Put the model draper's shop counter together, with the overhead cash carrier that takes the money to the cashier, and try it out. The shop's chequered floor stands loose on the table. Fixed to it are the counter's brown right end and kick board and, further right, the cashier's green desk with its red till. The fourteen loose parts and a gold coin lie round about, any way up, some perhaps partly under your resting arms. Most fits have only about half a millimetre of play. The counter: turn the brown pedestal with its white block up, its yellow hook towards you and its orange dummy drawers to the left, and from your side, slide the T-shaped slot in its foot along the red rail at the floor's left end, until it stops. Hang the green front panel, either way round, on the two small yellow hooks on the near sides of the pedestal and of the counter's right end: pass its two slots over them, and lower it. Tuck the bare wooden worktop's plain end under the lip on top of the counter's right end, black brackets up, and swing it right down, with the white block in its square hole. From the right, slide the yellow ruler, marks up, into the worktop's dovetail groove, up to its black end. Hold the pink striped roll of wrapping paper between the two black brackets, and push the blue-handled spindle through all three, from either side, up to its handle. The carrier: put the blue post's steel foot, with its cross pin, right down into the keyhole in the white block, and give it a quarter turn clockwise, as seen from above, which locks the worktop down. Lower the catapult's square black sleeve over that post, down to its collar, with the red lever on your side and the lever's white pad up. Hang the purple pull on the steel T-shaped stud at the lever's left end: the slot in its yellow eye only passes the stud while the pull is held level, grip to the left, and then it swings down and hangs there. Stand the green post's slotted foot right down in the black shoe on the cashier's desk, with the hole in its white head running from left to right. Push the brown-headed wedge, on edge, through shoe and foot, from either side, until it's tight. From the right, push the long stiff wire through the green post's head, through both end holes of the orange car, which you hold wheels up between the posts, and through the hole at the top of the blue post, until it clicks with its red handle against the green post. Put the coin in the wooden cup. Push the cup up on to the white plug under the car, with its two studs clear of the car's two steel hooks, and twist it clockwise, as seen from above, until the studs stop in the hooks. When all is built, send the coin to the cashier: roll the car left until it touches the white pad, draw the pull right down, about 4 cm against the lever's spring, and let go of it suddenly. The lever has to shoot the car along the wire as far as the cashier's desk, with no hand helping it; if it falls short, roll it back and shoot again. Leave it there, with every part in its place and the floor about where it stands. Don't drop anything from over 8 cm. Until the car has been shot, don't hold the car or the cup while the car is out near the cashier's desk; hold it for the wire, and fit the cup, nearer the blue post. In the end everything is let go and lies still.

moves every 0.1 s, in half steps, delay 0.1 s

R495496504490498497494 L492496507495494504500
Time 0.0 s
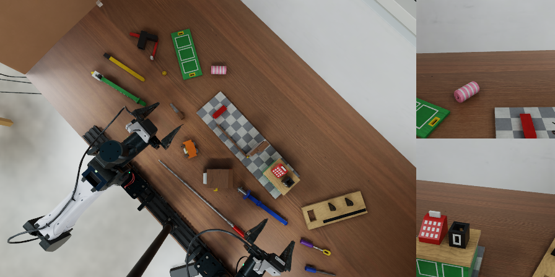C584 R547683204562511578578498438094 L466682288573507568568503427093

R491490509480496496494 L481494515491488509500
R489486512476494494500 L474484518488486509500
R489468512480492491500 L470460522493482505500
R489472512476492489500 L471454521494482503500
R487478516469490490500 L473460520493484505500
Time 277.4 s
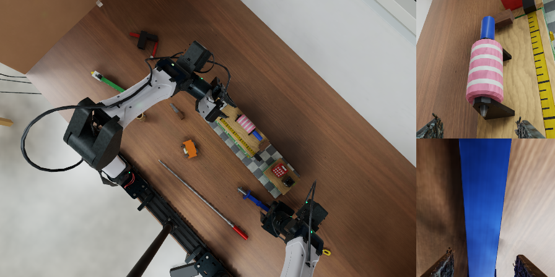C584 R545724213473594520441500420037 L513685292579542455439550439044

R493508508
R495506509
R495506509
R495506509
R495506509
R496502507
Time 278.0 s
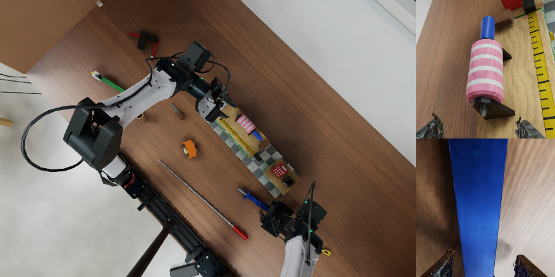C584 R545725213473594520440499420037 L513685292579542455439550439044

R497500505
hold
hold
hold
R501498503502500501462
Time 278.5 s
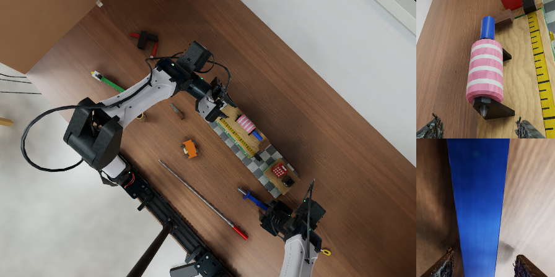C584 R544725214472594519440499420037 L513685292579542455439550439044

R501498503502500501462
R501498503500500500486
R499498502500500500487
R501498503500500500487
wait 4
R507454508505496496490 L493520483513482518500
R511410513509492491490 L489540465525466538500
R517380532521480486490 L476526460538440539500
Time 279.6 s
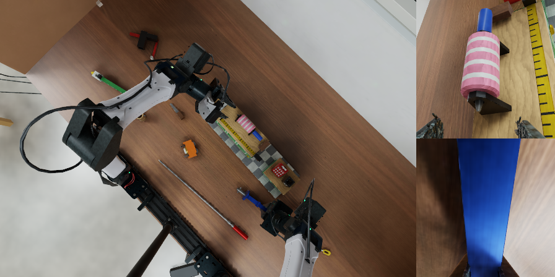C584 R543722213469594516440495420014 L511690289578549461439548438044

R523362551534470480490 L471496473551420528500
R519358578546452473490 L456492497543402509500
R510360596555438470490 L449502515530392496500
R502376610560428469490 L435518528514390483500
R498392613560424469490 L426520533504390471500
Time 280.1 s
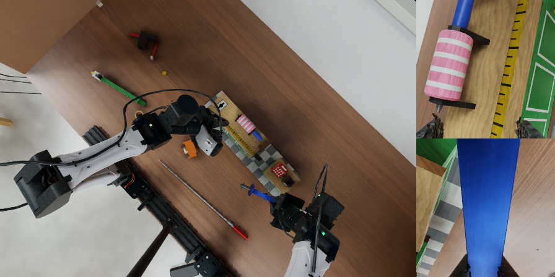C584 R547699228476592532465523409014 L506690279583553515470567432044

R488404607557424467490 L414516533497398460500
R483410607557424465490 L407514529492404452500
R478416604557424462490 L423500524492428455500
R476416603557426462490 L443484517496450461500
R471418600558426461490 L465478518499468472500
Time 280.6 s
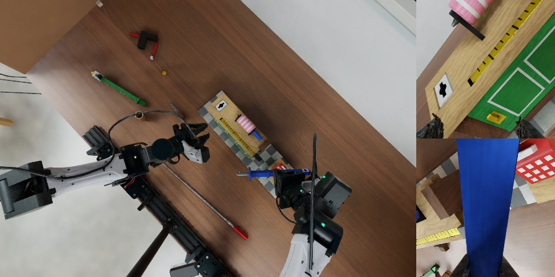C584 R545685247476584549510553416014 L493694279580534550516567428044

R466418600560426460490 L481480515500480484500
R459420594561428458490 L488486514500488491500
R455420592561430458490 L493486510502492492500
R449422586560430455490 L493486508503492495500
R445424584562432456490 L493486508503492495500
